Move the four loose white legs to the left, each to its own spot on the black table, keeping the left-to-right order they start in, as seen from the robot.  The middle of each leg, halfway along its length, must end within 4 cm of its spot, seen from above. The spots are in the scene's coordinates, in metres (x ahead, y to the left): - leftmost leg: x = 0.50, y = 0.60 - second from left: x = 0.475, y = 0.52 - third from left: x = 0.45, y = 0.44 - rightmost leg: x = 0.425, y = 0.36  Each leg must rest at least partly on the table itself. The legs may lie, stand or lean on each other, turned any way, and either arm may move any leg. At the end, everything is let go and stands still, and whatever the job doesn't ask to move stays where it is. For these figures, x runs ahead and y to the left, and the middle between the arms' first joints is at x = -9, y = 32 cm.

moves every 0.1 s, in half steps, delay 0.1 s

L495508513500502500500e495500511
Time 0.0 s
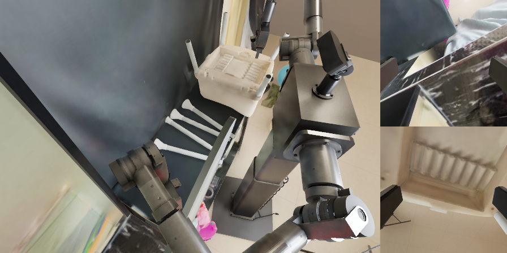C553 R592680511501600500521499598080e648619563 L478683309501600498552498415080e512627244

L489534554499512498500e479498542
L480566603499522498500e461498584
L479600643499530498500e452502622
L485628672497538500500e451510655
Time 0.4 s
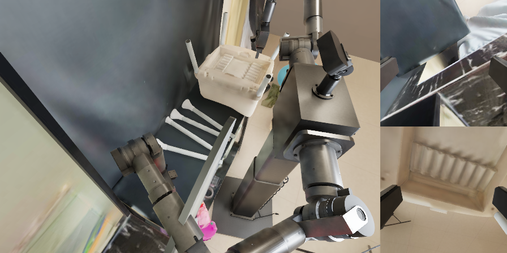C553 R592680511501600500521500598080e648619563 L473692325500600500542500409080e507627255

L495652690495544503500e458520682
L512666696495548506500e473532696
L527670690495548511500e493544697
L542662679496548512500e513550687
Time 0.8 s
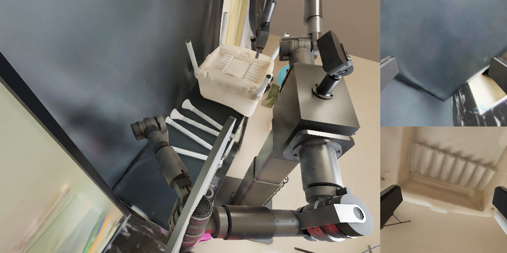C553 R592680511501600500521499598080e648619563 L470723364494600500511500401080e500631290

L552644662499548513500e527550670
L553618637501542512500e535546639
L547588601500534510500e535538605
L536552561499520506500e525524563
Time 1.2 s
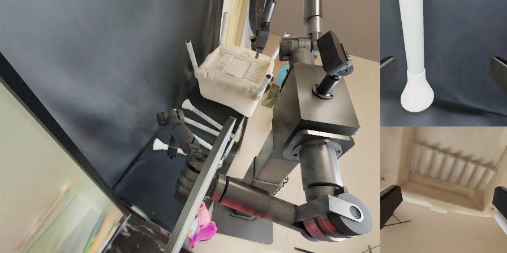C553 R592680511501600500521499598080e648619563 L477750396484599504479501402080e504640321

L522522524498508501500e511510526
L512508506
L507504503
L506504501
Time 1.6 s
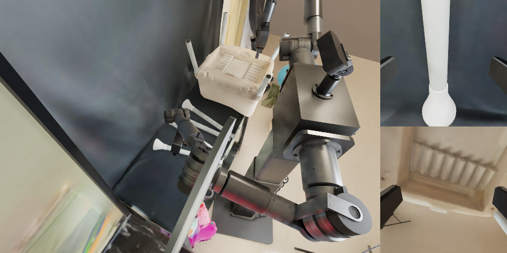C553 R592680511501600500521499598080e648619563 L481754402483598505473500404080e507643328

L507504500
L504502499
hold
L499524506e501522504
L500566514e503560515
L505574514502502499500e504566517
L509542506e502534506
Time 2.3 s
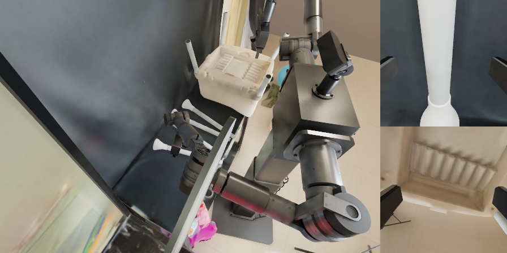C553 R592680511501600500521499598080e648619563 L480762403483598505473500404080e507649330

L504512499
hold
hold
hold
L503500500500500500460
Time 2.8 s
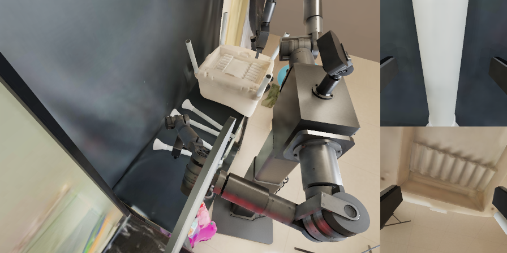C553 R592680511501600500521499598080e648619563 L481766403484598505473501404080e508653330

L503500500500500500460
L500500500500500500460
L500500500500500500460
L500500500500500500471
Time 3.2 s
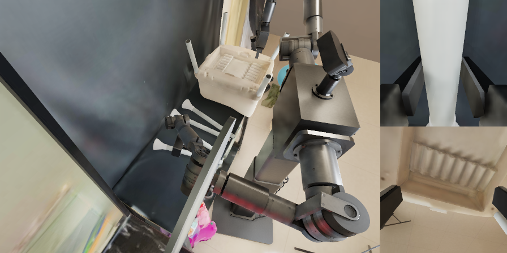C553 R592680511501600500521499598080e648619563 L481766403483598505472501404027e508653330

L500500500500500500475
L500500500500500500475
L500500500500500500475
L498482497
L494466492
L478442476
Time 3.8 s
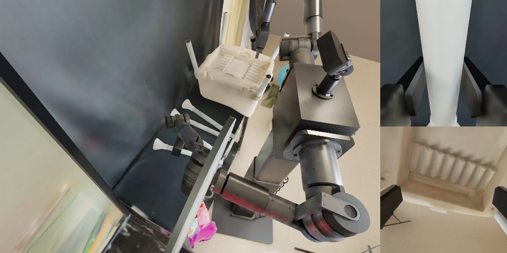C553 R592680511501600500521499598080e648619563 L481764403483598505472500404026e507651329

L467426460500502500490
L458432451
L453444448501500502490
L472470468
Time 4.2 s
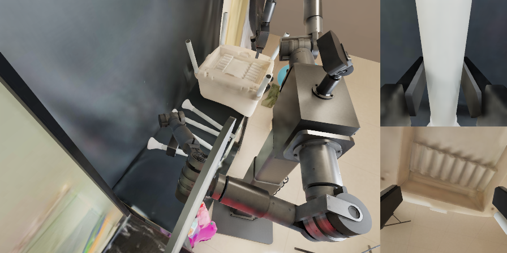C553 R592680511501600500521499598080e648619563 L475751395484598505470500404026e504643321

L489490491
hold
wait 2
L491502494500502500490e497506492
L465506478502506499490e487526468
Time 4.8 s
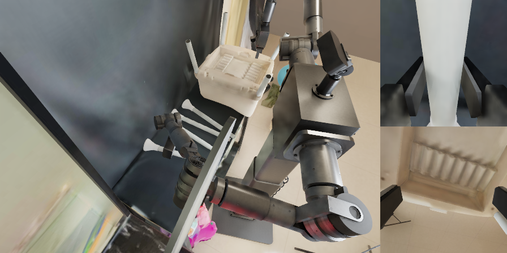C553 R592680511501600500521499598080e648619563 L472748392483598506470500405026e502642316

L433514454506508498490e476550436
L406528417506506498490e474568408
L395544381504502499490e478578393
L397556355500500500490e487582389
